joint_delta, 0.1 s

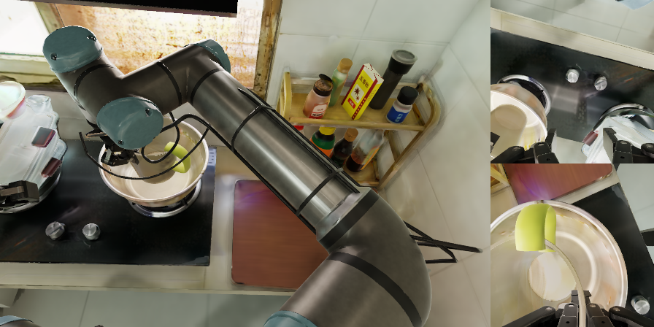R joints 134 -63 59 -88 -96 -24, 421 253 328, 10 -4 -99, -93 36 -11, 6. L joints 72 -143 117 -90 -81 -32, 261 407 407, 45 3 -89, -27 96 -10, 56. Camera 12 36 919, 57 -5 -82, 2 -100 7

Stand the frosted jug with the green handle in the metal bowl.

R500495525478500501494 L500500500500500500501
